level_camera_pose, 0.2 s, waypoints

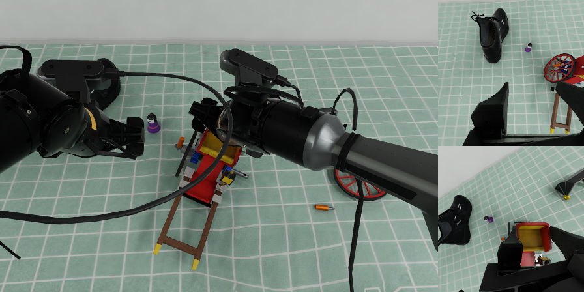R 19 453 407, -9 79 61, 91 32 -28, 72. L -176 408 341, -5 84 53, 100 3 4, 89. Camera 577, 0 77 63, 100 -1 0
R505613352491579561591532472072 L456602335495584553600503504089

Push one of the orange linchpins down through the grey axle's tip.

R504615353491577563592531476032 L456601336494582557599510497089
